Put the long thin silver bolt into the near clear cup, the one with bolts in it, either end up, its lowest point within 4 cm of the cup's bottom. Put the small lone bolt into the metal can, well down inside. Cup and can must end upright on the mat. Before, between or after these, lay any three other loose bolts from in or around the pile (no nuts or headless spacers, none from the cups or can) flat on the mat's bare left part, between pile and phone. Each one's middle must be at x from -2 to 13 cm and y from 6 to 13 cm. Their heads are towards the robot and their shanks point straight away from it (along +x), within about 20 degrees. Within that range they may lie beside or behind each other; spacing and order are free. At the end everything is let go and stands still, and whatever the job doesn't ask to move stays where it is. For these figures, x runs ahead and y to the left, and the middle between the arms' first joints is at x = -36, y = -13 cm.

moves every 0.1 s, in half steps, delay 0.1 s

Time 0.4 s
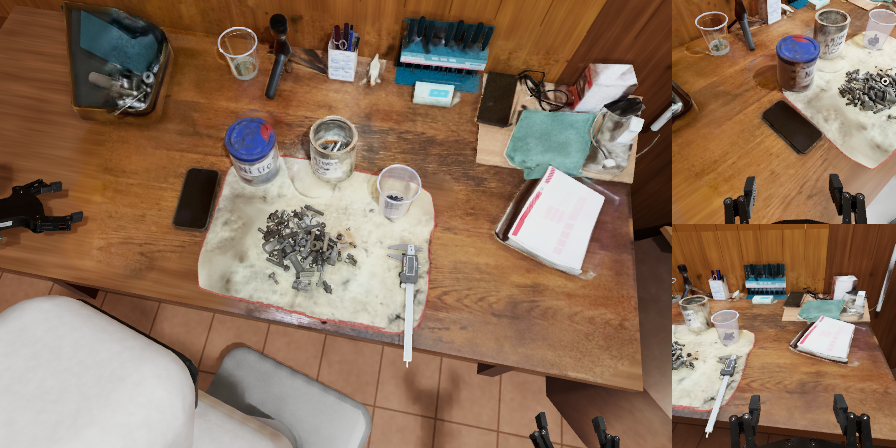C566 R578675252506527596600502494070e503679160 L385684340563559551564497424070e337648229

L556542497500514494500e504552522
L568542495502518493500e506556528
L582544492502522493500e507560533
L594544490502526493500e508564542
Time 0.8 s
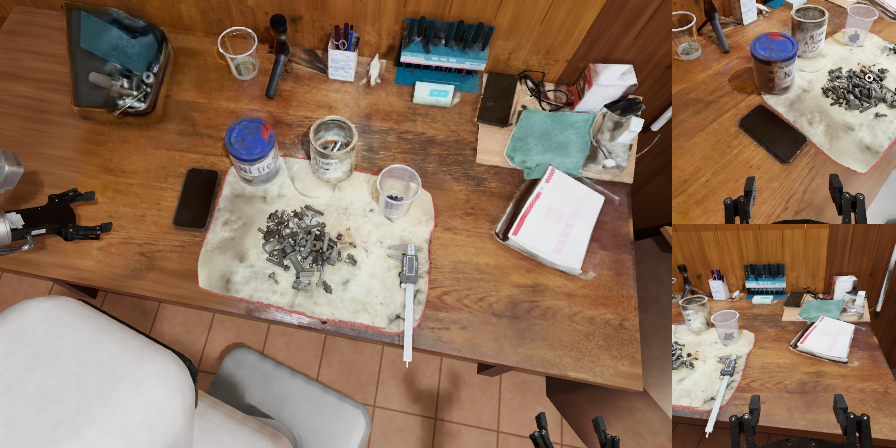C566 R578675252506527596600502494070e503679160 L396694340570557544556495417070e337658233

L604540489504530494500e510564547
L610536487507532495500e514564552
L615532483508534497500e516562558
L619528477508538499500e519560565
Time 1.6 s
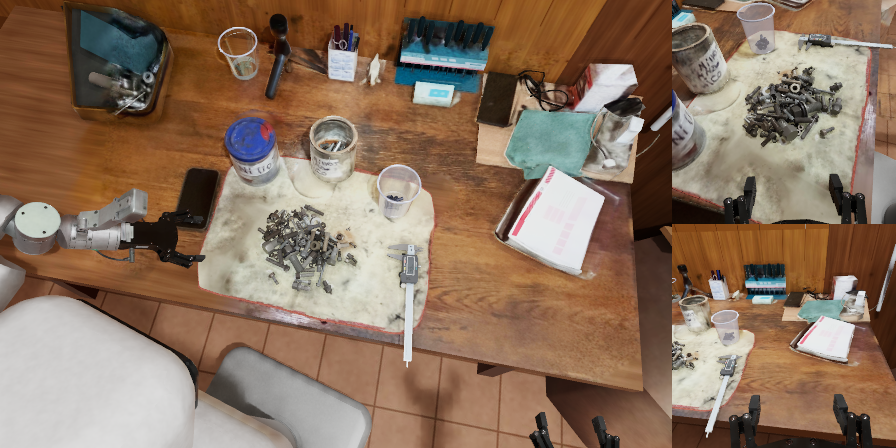C566 R578675252506527596600502494070e503679160 L438709331582556513511506401070e344680255

L598514466522542509500e528528579
L587516465524542513500e527522577
L577516465524540515500e527514577
L566516470527538516500e527508575
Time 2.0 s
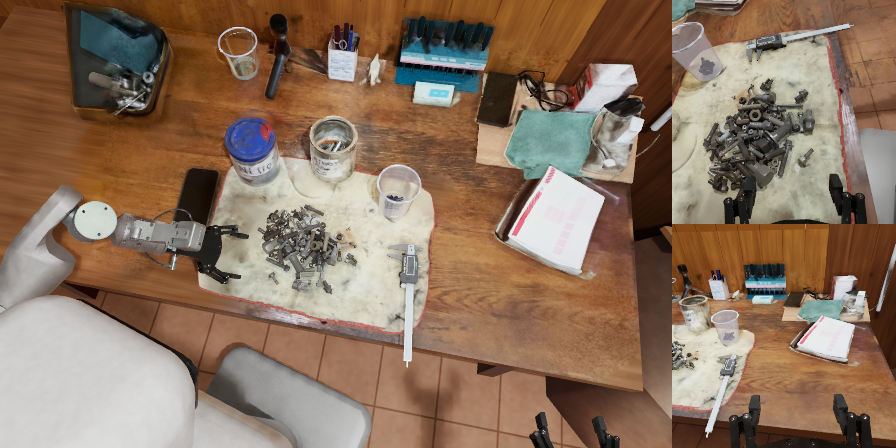C566 R578675252506527596600502494070e503679160 L458714323577563497478523405070e350686272

L552518473529538517500e525502572
L543518478529536517500e524496568
L533518484527532518500e522492562
L524518489527528518500e520488557
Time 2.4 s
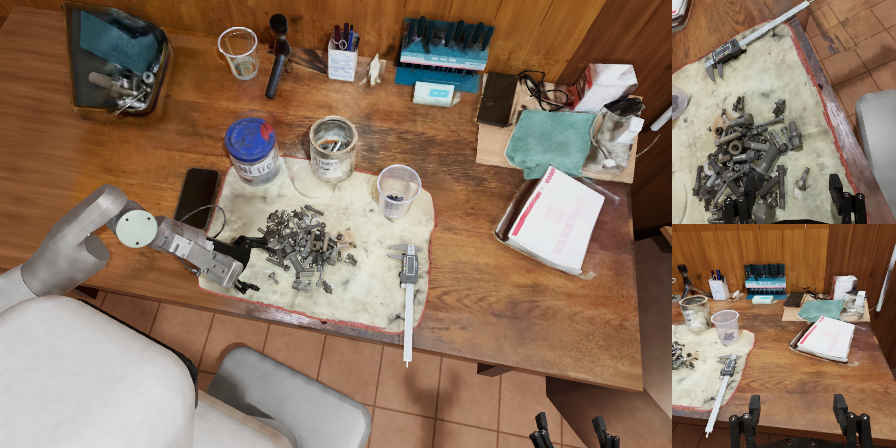C566 R578675252506527596600502494070e503679160 L466718319568573493455535418070e354686284

L517518494525524517500e516486552
L511516496522522515500e514486546
L506512500522520514500e513486538
L503510503519516512500e511486532
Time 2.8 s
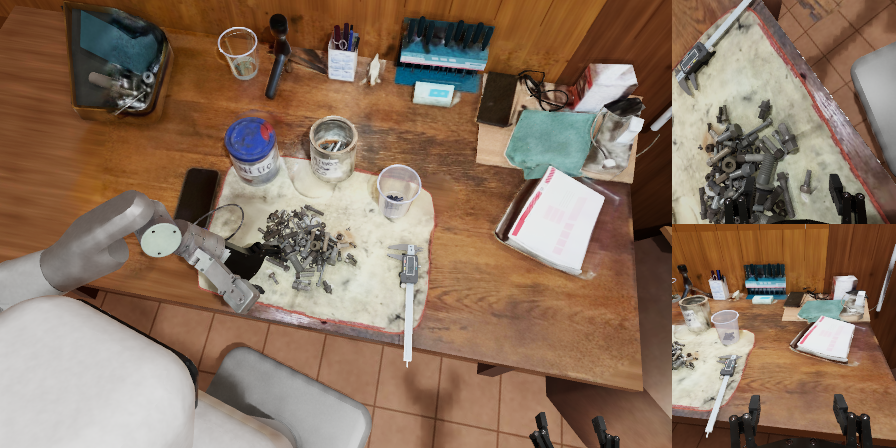C566 R578675252506527596600502494070e503679160 L468722319558581497438542433070e357684293

L501508504514514510500e509488526
L501506504511510507500e507490519
L499504504508504504500e501494510
Le499498504
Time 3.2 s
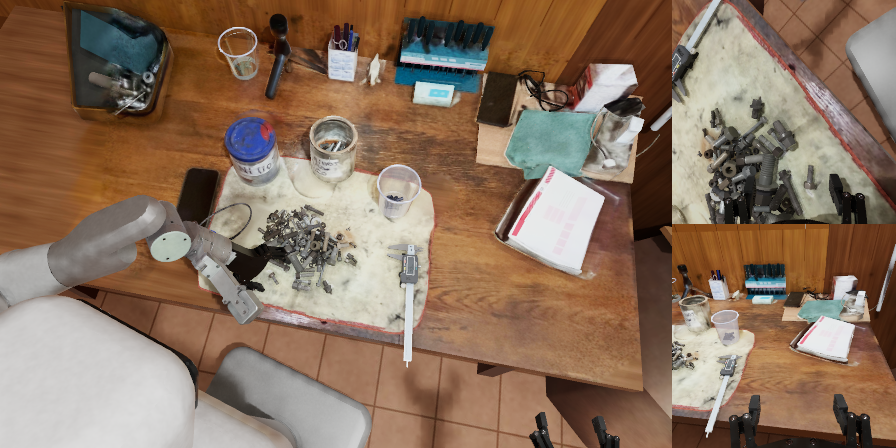C566 R578675252506527596600502494070e503679160 L469724319553585500431544443070e359682298

hold
hold
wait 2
L498500501500500506460
L498502501500500513460
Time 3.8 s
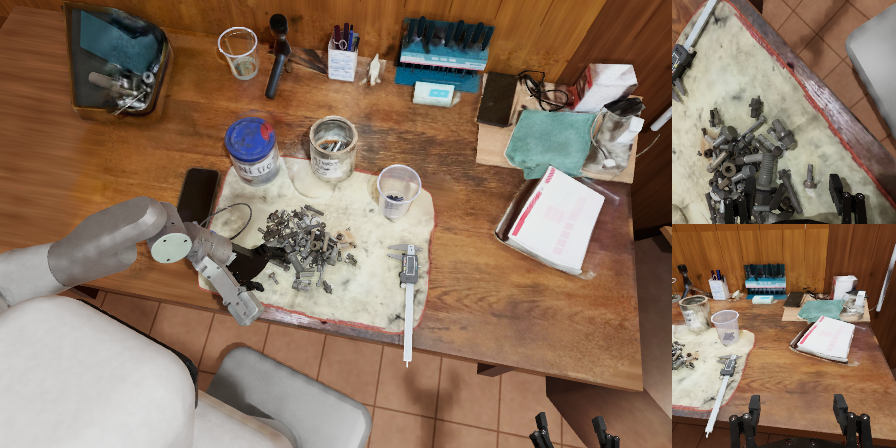C566 R578675252506527596600502494070e503679160 L468724319552585501430543443065e359681299

L504500499498502520460e535482551
L504498499499502526478e545464575
L502496506502502531489
L504496505502502531500
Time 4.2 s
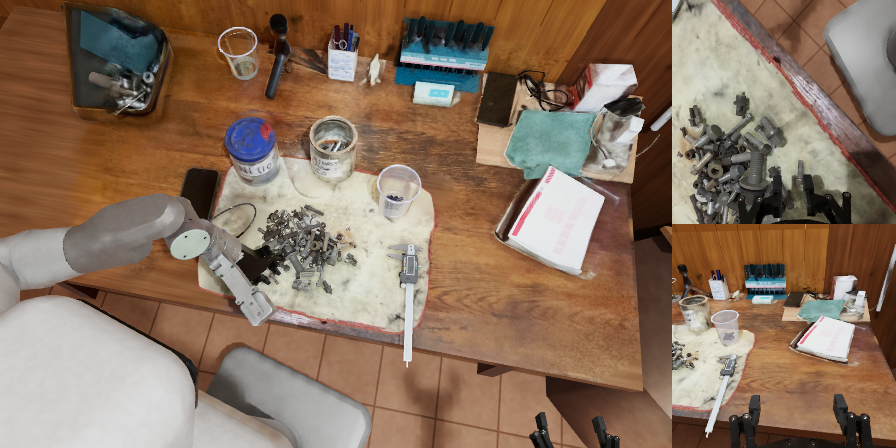C566 R578675252506527596600502494070e503679160 L468725319538593499424530443019e366676309

L503496508503502533500
L500494511505502532500e574392584
L500494513505502532500
L501494515505502532500
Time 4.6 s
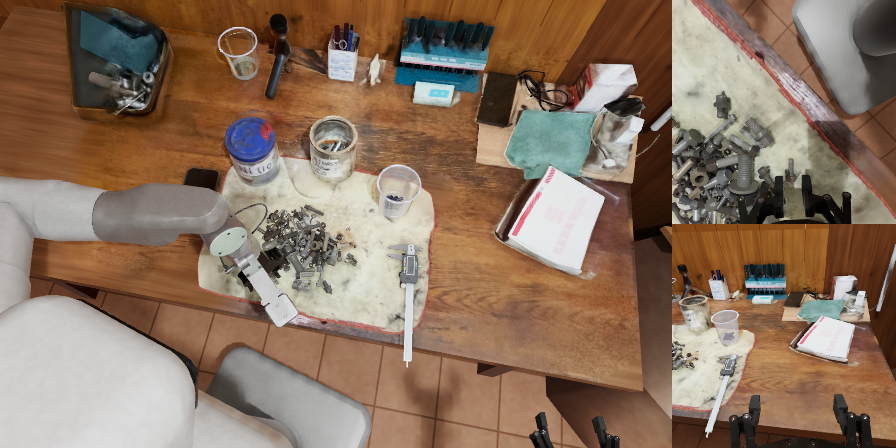C566 R578675252506527596600502494070e503679160 L467725318516599498419512443017e379659326

L503496509502502525500
L503496509504500518500
L501498504501500508500
hold
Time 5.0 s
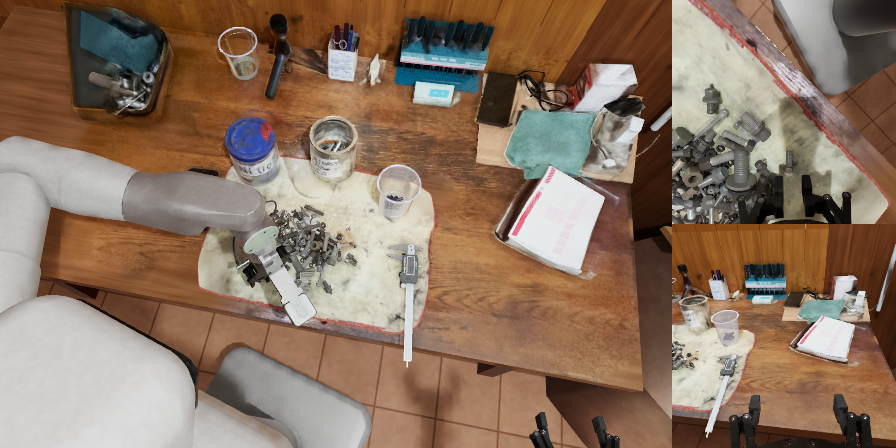C566 R578675252506527596600502494070e503679160 L467724319500600500418500443017e390647332

hold
hold
L500504500
L500508500
L502518499
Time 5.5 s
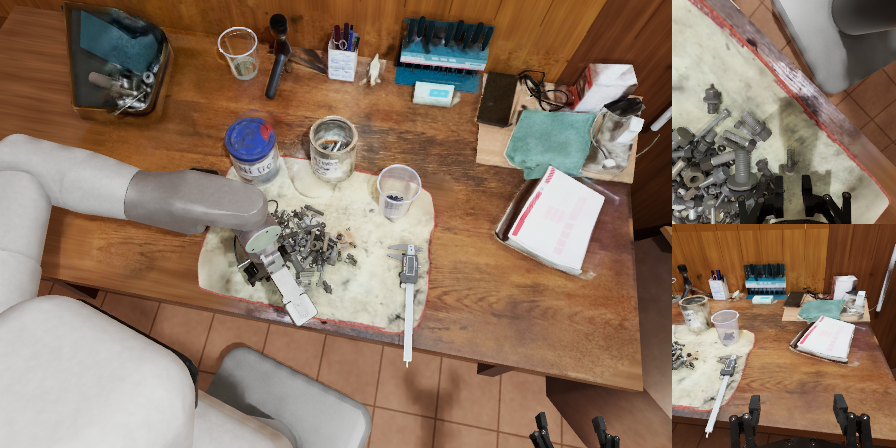C566 R578675252506527596600502494070e503679160 L468724320500600500418500443017e392646332

L503526497e514484504
L502528495e517478505
L501524502
L500526500
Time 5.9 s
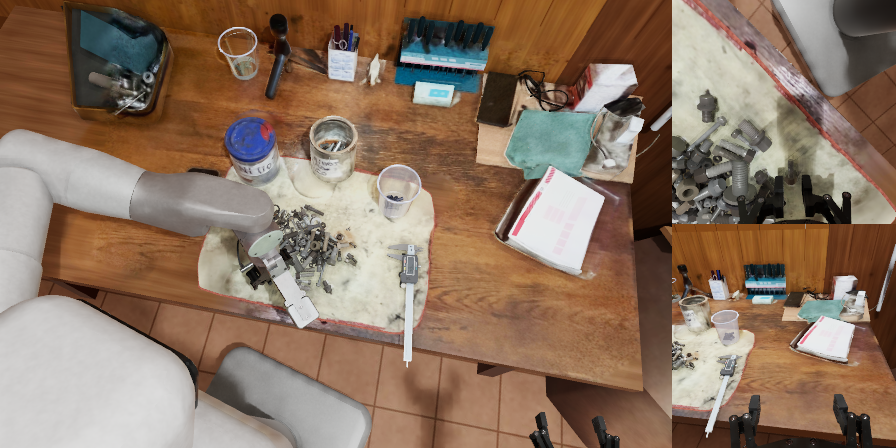C566 R578675252506527596600502494070e503679160 L468729319500600499418500443017e393644333

L501528497
L501530496e516488503
L501528496e518484504
L497518503
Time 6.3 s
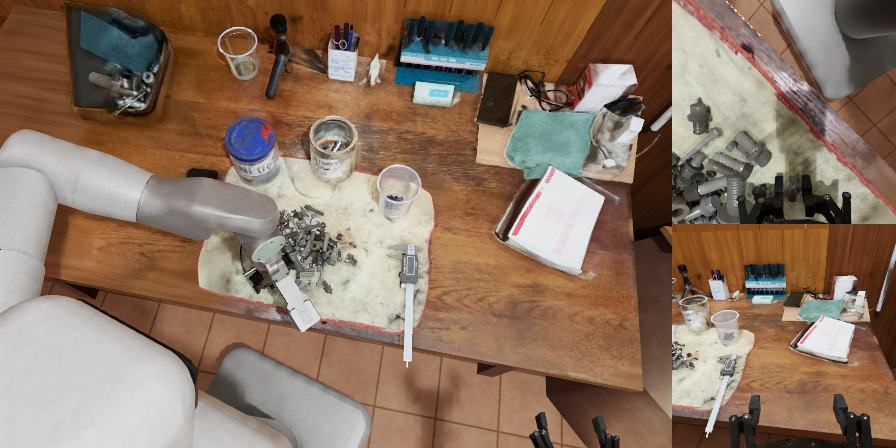C566 R578675252506527596600502494070e503679160 L468734319500600499418500443017e395645333

L501514502
L501508497500500500495
L499504496500500500495e507494502
L501502497500500500494e505492502
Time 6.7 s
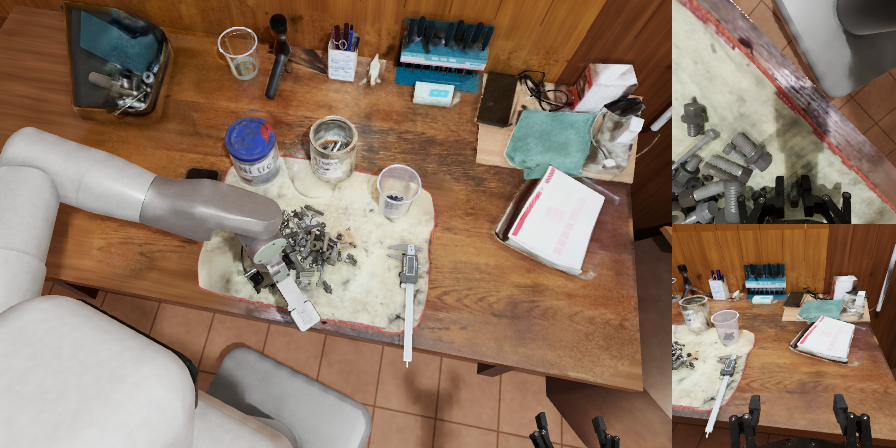C566 R578675252506527596600502494070e503679160 L468737319500600500418500443014e396644333

L501500497501502502495
L501500497500502500495
L499500498500500500495
L500500500500500500495
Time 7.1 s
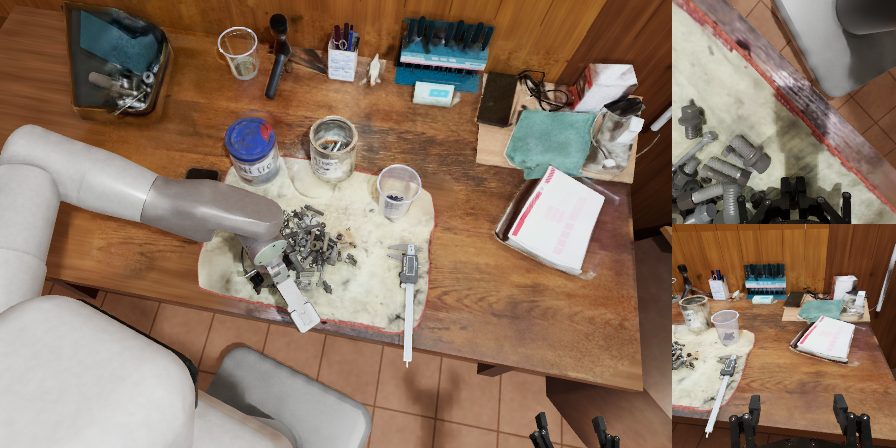C566 R578675252506527596600502494070e503679160 L468737319500600500418500443006e396643333

L502500499500500500495
L502500499500500500495
L500492500500500500507
L500484500
L500464500
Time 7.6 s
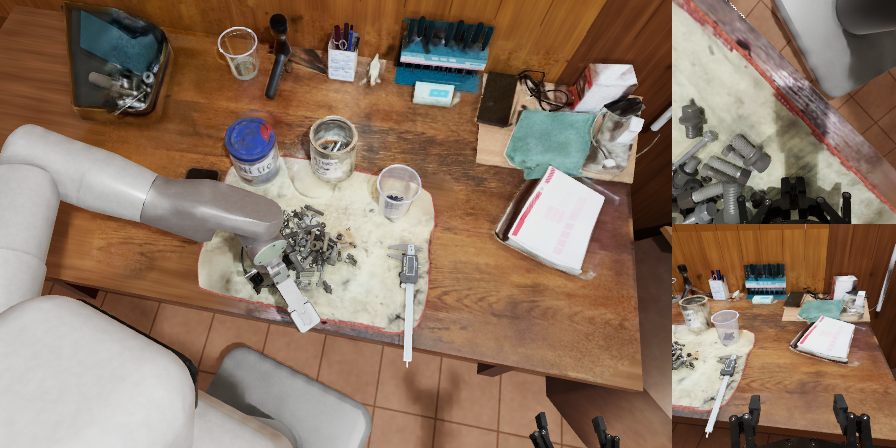C566 R578675252506527596600502494070e503679160 L468736319499600500418499443006e396641333

L501450502
L503444503e499450503
L503444503e501444502
L501458508
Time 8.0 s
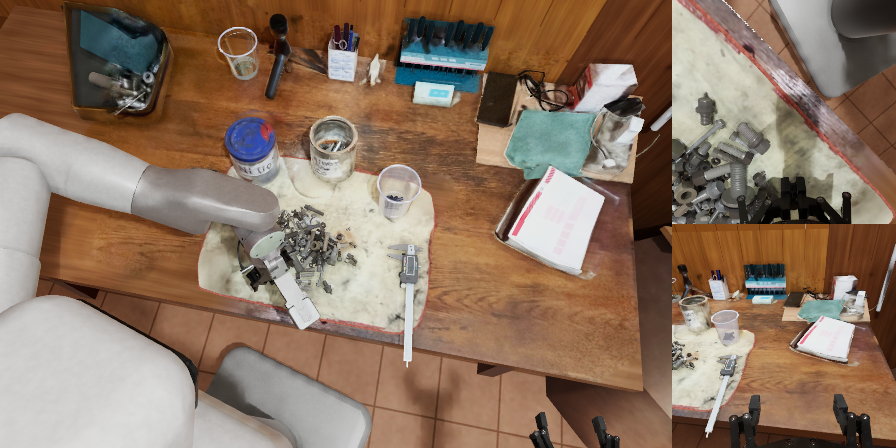C566 R578675252506527596600502494070e503679160 L468727318500600499418499443006e396636333

L501472504
L498488501
L500494500e502486499
Le502488499
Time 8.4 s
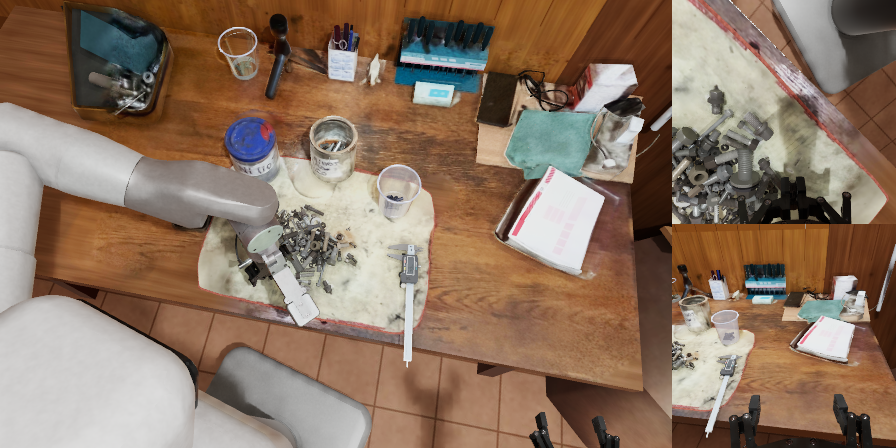C566 R578675252506527596600502494070e503679160 L468722319500600500418500443006e396631333

hold
hold
hold
L504498505e502500499
L515496520501494497500e504500501
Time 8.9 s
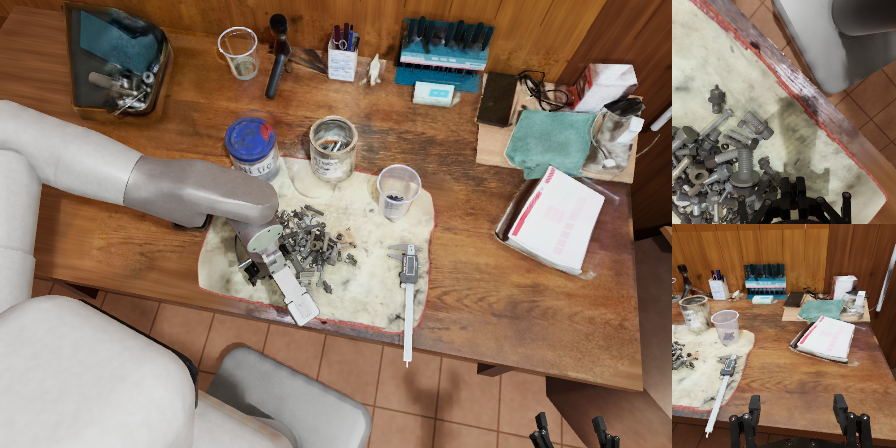C566 R578675252506527596600502494070e503679160 L468722319499600500418499443006e396630333

L534490543502484493500e509504501
L552484562501478491500e515506501
L563478582502472489500e520510502
L569474593501466485500e522512501
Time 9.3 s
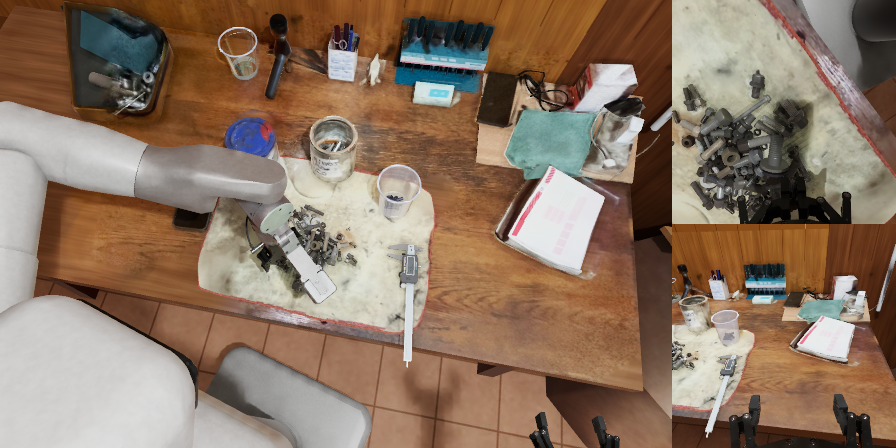C566 R578675252506527596600502494070e503679160 L476720328504600501424504435006e398631333

L570468603498460484500e523512500
L567464612496458482500e527514499
L562462616495456480500e527516499
L552462617493454479500e527516499
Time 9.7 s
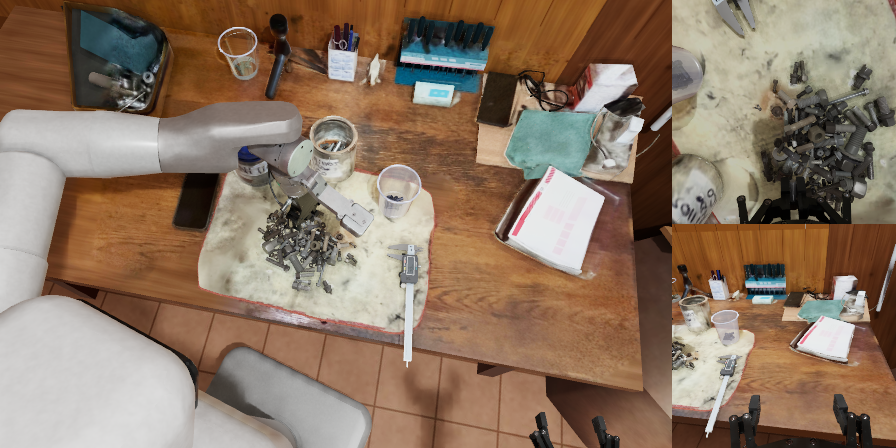C566 R578675252506527596600502494070e503679160 L489713349515599502446510417006e403633333

L542464614490454478500e529516498
L532468610490454478500e528516496
L521474601489456481500e528518496
L510480590488458483500e528516496
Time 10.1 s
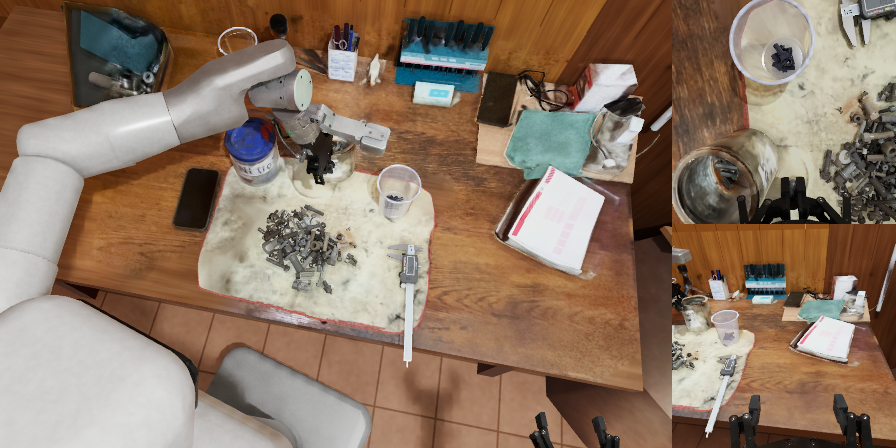C566 R578675252506527596600502494070e503679160 L497705374530595504479510403006e409637333

L502488578486462484500e524514496
L495494565486466486500e520514495
L493498551490472489500e516512497
L493500534490480491500e512508498
